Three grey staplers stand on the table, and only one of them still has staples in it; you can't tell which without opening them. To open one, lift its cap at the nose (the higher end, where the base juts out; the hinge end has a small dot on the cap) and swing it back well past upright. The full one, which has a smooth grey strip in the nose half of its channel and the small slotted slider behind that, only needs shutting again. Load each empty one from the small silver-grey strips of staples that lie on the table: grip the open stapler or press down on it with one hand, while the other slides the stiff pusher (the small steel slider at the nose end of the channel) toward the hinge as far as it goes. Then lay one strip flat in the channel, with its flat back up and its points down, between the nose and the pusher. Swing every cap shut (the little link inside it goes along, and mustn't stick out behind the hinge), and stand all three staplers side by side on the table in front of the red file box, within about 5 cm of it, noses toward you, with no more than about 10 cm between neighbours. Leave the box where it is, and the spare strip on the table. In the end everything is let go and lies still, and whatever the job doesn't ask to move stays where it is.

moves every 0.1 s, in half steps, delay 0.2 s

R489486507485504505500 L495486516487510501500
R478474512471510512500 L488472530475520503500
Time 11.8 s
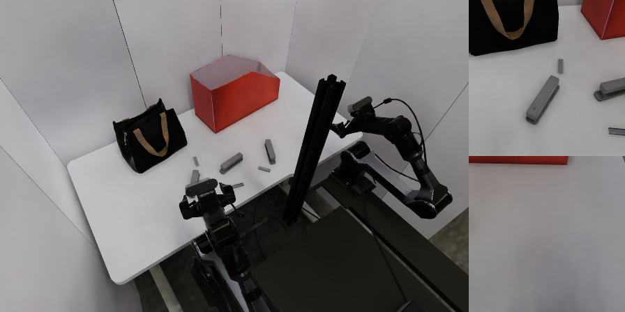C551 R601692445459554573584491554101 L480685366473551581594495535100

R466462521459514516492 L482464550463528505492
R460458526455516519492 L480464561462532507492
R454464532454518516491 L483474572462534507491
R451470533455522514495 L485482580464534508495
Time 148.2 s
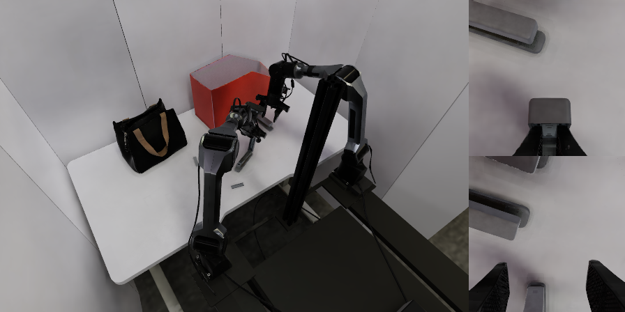C551 R542721478491599490584502445049 L525726459524590537583501445008

R462500459486500515500 L484524462
R452498446480500516500 L469524437498500499507
R449500442477498514500 L462516433504500498507
R454502442478498512500 L460508439507498497500
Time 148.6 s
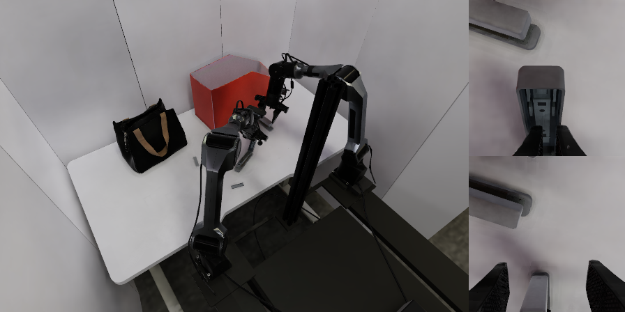C551 R539721475486598485582503443049 L525732456523591534583500445009

R468502461486498508500 L461508442507496497505
R483498478492496505500 L461510442505496496505
R493498489 L464510444505496496500
R497500493 L473504464505498496500
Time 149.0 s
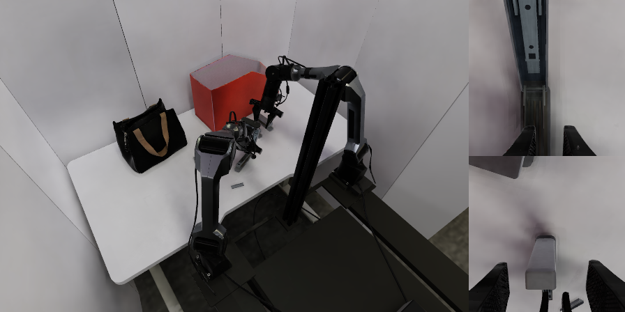C551 R532721468480595476582503442049 L519735444523591534583500444017

R499500494 L478502472506498499500
R499500494 L480500475506496499500
R499498494 L480500475506496499500
R499498494 L481500478504496498500
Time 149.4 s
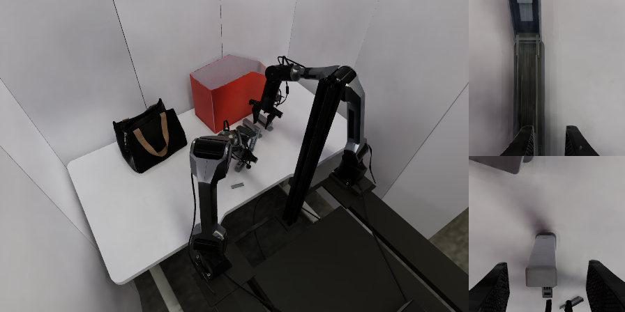C551 R532721468480595475582503443049 L514737436524591534583499444018

L484498485504496498500
L486498489
L488498492
L488498492
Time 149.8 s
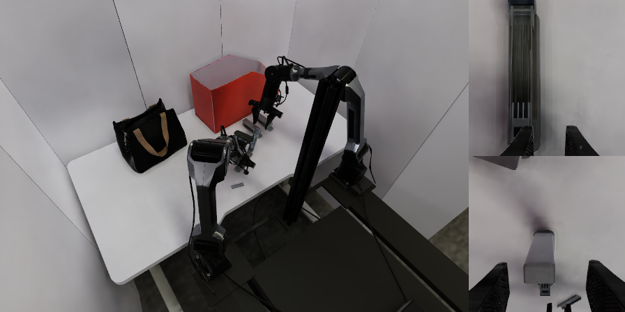C551 R532721467480595475583502444049 L512738431524591534582499443018

L488498492
L488498492
L492496497
L493494503
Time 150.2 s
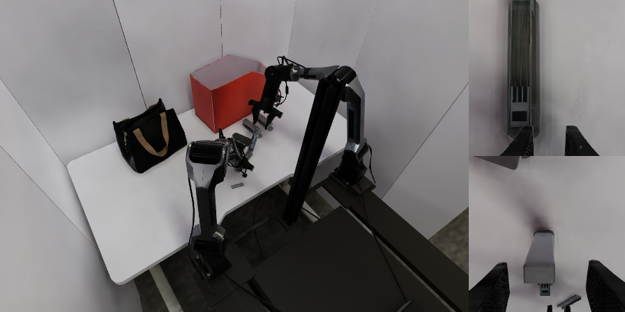C551 R532721467480595475583502444049 L511739429524591535583499444018

L495494504
L494494506
L497494505
L497494505
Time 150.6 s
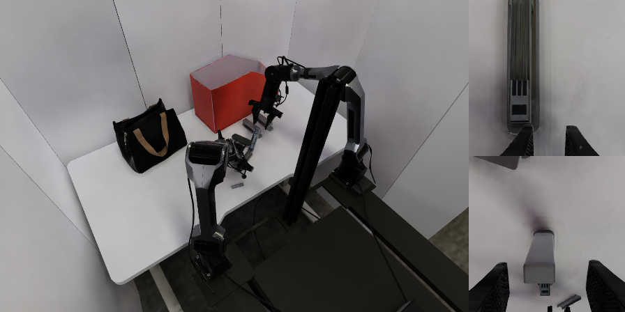C551 R532721467480595475583502444049 L511739428524590535583499444018

L497496505
L498498503
hold
hold
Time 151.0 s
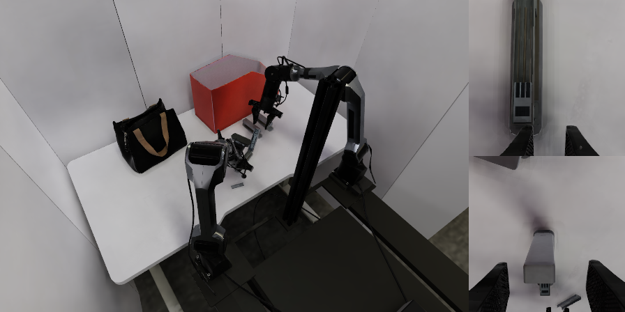C551 R532721467480595475583502444049 L510738428524590536583500445018

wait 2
R493510496
R488518490499500497500
R486524489
R485526490500502496500
R486524496499504494500
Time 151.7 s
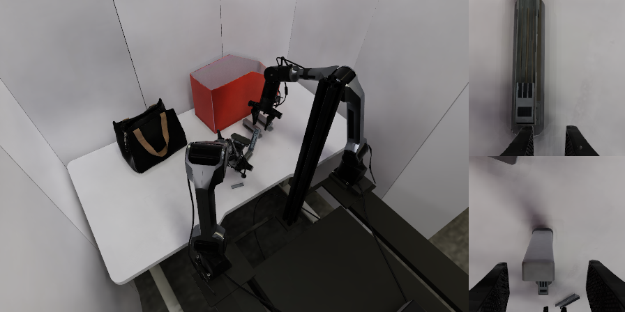C551 R531721466481595474583502445049 L510738428524590536583500445018

R488522497499504494500
R489518502
R488516504502504497500
R488516504
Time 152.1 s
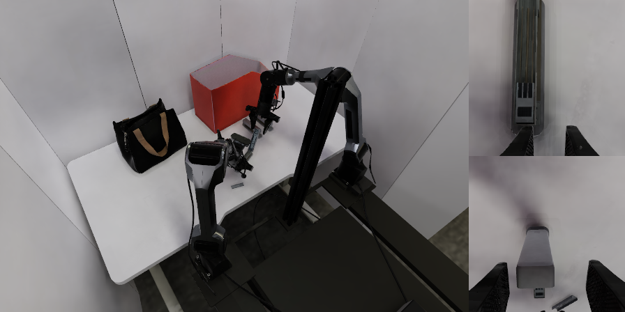C551 R529725463484595472584498445049 L510738428524590536583500445018

R488514504
R491510506503502499469
R494508510503502499469
R495506511503502499482
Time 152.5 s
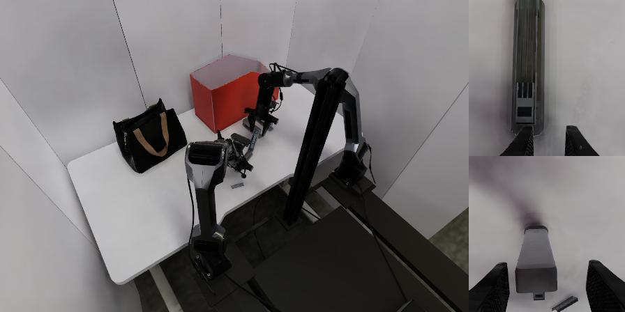C551 R529726462485594471583496445049 L510738428524590536583500445018

R495506511504502500494
R496506510504502500494
R497504508503502499494
R498504506503502499505
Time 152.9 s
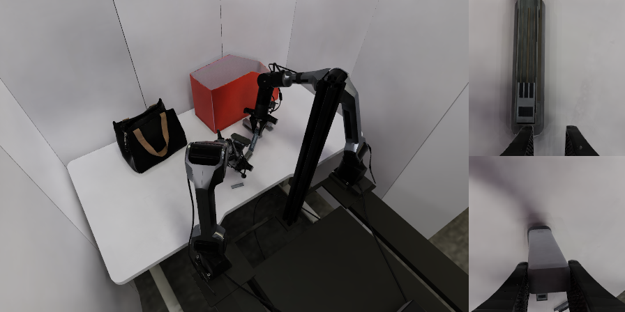C551 R528727462485595471583496445024 L510738428524590536583500445018

R500504504
R501504503
hold
hold
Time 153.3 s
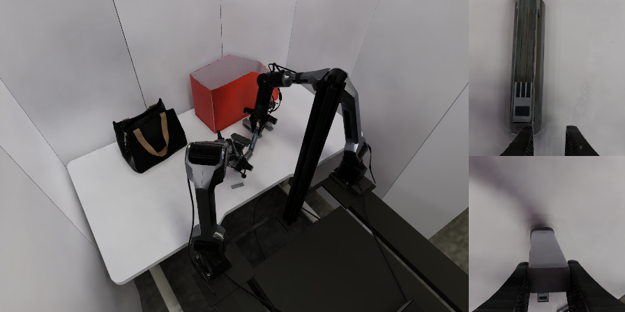C551 R527727462485595472583496444023 L510738428524590536583500445018

hold
hold
hold
hold
hold
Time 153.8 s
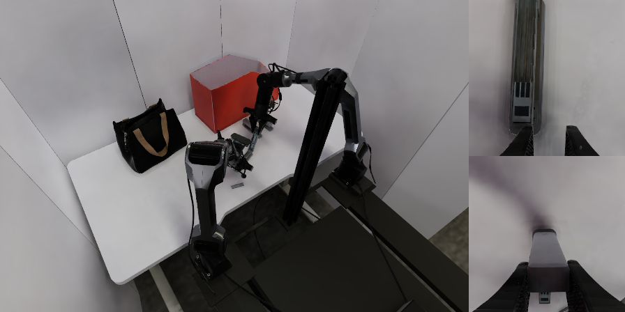C551 R527727463485595473583497444023 L510738428524590536583500445018

L500504507
L503510514
L503514521501502498500
L504518527
L503520521
L501522513
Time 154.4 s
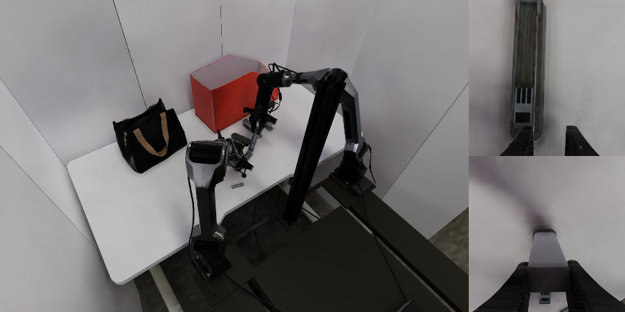C551 R527727463485595473583497444023 L510739430525590537583499445018

L501524506
L502526504
L501522503
L499518497
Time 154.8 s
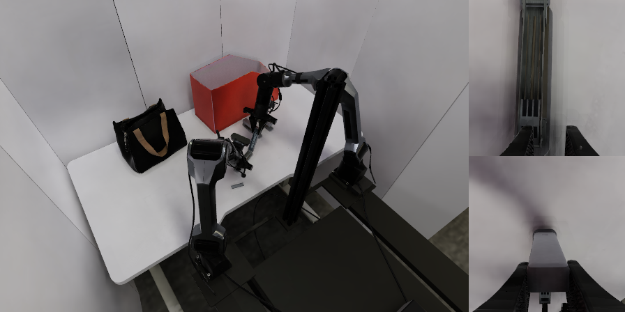C551 R527727463485595473583497444023 L510741432526589538583499445018

L499518494
L500518493
L502516494
L503516495
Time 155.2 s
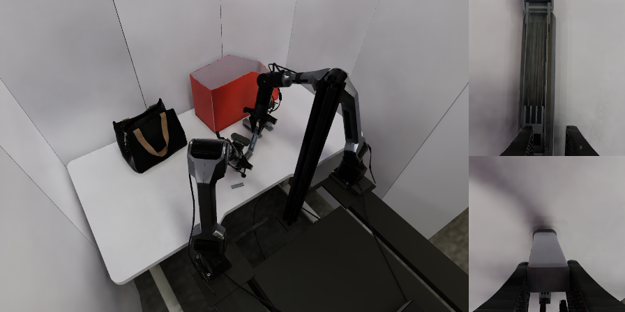C551 R527727463485595473583497444023 L511742433526588539583500445018

L506516502
L510516506
L515514517
L521514523
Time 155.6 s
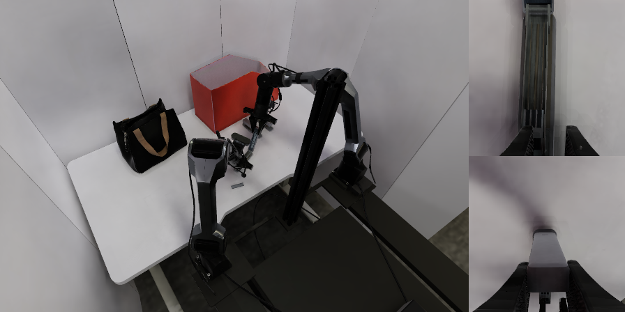C551 R527727463485595473583497444023 L511742434526588539584500445018

L526516531
L528516534
L529516537
L529518537
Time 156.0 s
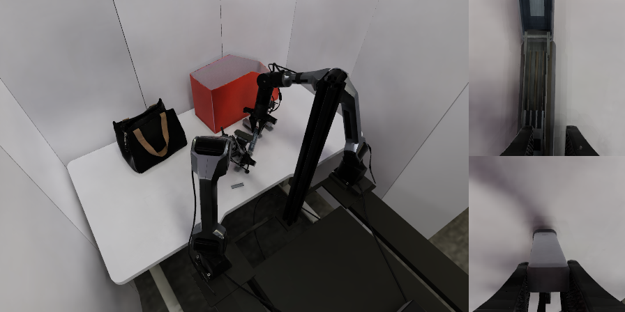C551 R527727463485595473583497444023 L515743439526588539584500445018

L526518533
L525518532
L514518516493502503500
L506516506
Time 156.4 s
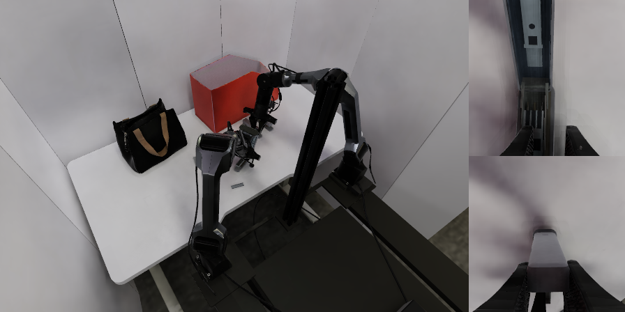C551 R527727463485595473583497444023 L519743446526588539583500445018

R499500494 L507502504
R499500494 L510486506
R498500496 L504474500
R500500496 L502462494
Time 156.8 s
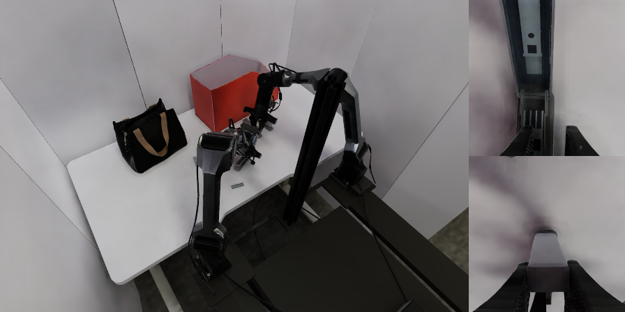C551 R527727464485595473582498443023 L520743447525589537583499445018

L491458477
L481456467
L477464462
L482474469
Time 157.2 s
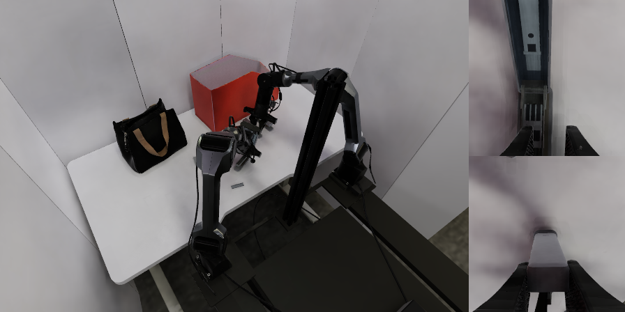C551 R527727464485595473582498443023 L519740446525590536583499445018

L484478476
L487482480
L488484481
L489484484
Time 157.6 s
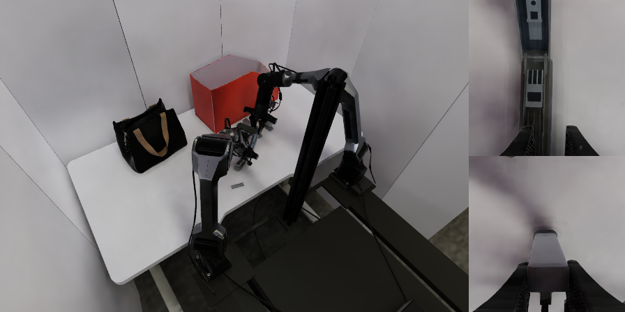C551 R527727464485595473582498443023 L516737441524590536583499445018

L491484485
L491484487
L490484489
L494484494
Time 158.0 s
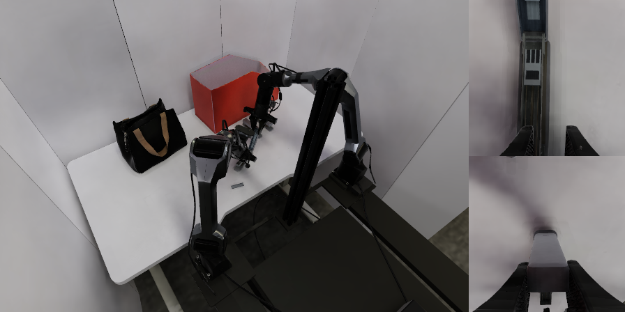C551 R527727464485595473582498443023 L514737437525591534583499444018

L497484498
L498484503506498499500
L500486504506498499500
L500486507506498499500
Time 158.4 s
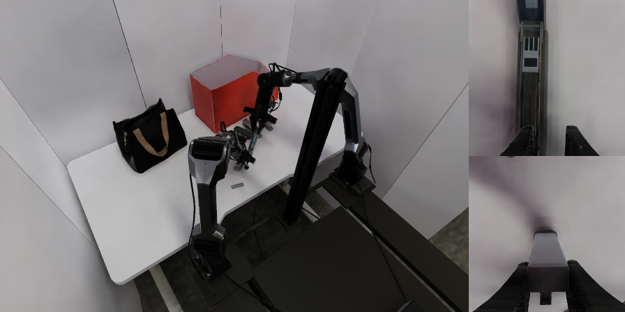C551 R527727464485595473582498443023 L513737435525591534583498444018

L500486507
L501488506
L501492503
L501496503
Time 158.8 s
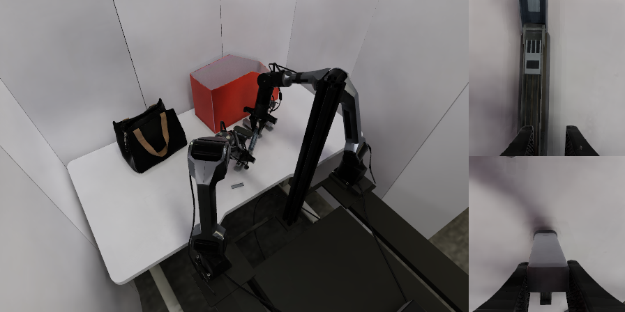C551 R527727464485595473582498443023 L513735436525590536583499445018

hold
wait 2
L476500504493490500505
L454502506486478500505
L432504507479468499500
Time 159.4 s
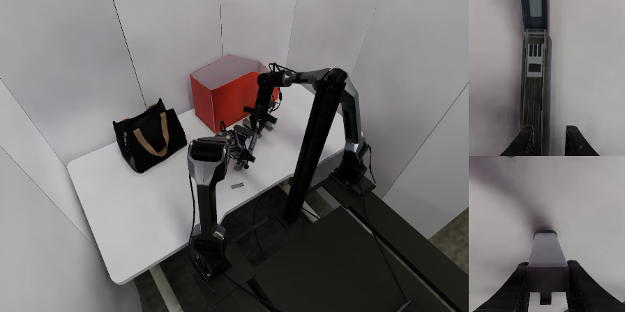C551 R527727464485595473582498443023 L513735436525590537584499445019

L423508506474464500500
L420512503473462502500
L421516502471460501500
L419516501472460503500
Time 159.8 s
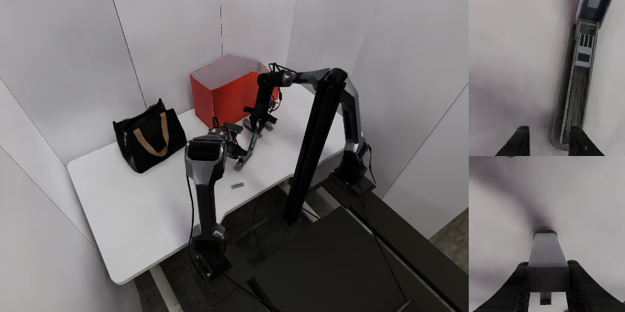C551 R527727464485595473582498443023 L502734438520592533592495461023

L422516500472460503500
L419514501473460504500
L419514501475458506500
L417514500477458507500
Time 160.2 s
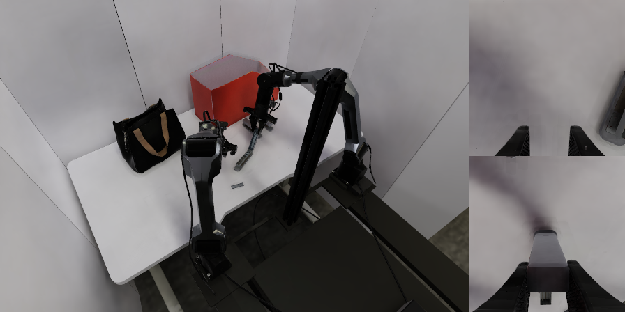C551 R527727464485595473582498443023 L490735440512596525598492484023

L417514500477458507500
L423516498479460508500
L430518498480464509500
L443516497483470508500
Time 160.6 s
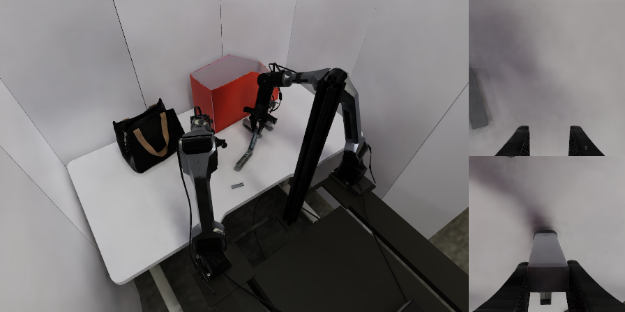C551 R527727464485595473582498443023 L477735442505598518599494508023

L457524494485478505505
L468528494488486504505
L475530494491490504500
L480526494491494504500
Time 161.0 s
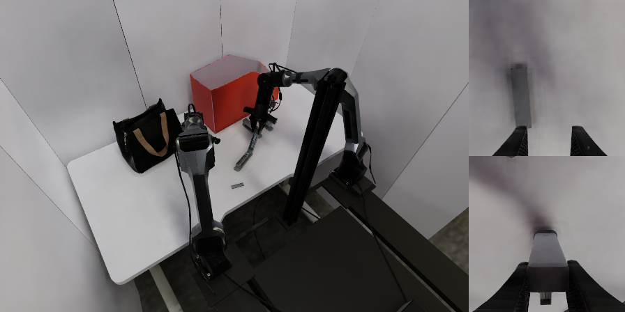C551 R527727464485595473582498443023 L469737443500599512597497524026

L482524495493494503500
L483522496493494503500
L483522496495494504500
L482522498495494504500
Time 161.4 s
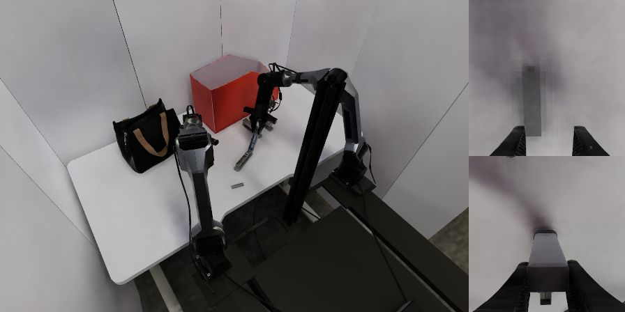C551 R527727464485595473582498443023 L467741442499600509596499528027

L485516498495496504500
L488512500
L491508499
L494506498
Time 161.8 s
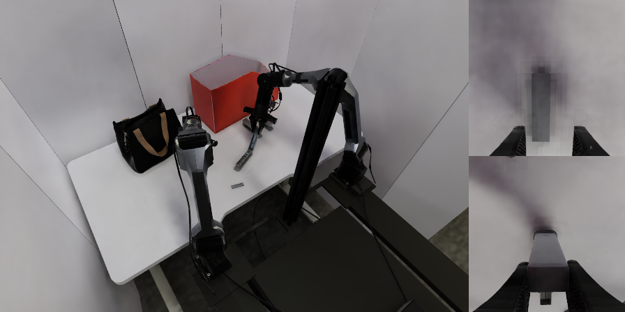C551 R527727464485595473582498443023 L465743442498600508595500531027

L494506498
L492506497
L495506497
L498504496
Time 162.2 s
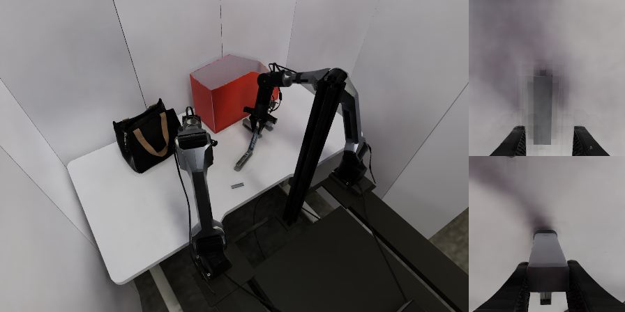C551 R527727464485595473582498443023 L465743442497600508595500531027

L499502497
hold
hold
L498506499
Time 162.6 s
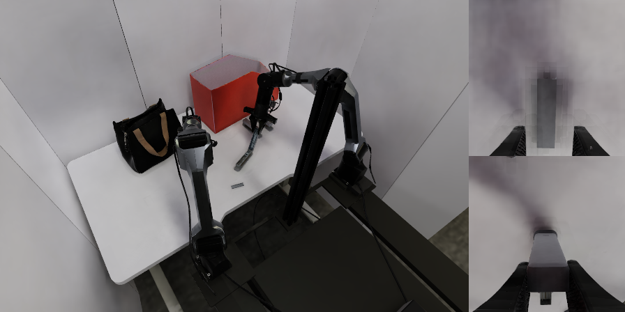C551 R527727464485595473582498443023 L464744443496600507595501531027

L498512499
L497514501
L497516501
L496516502
L498514503
L497516505
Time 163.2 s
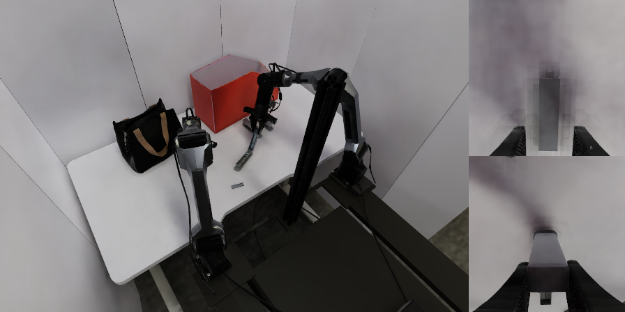C551 R527727464485595473582498443023 L464746442497600505595502531027

L497516505
L497516505
L498514503
L499514502
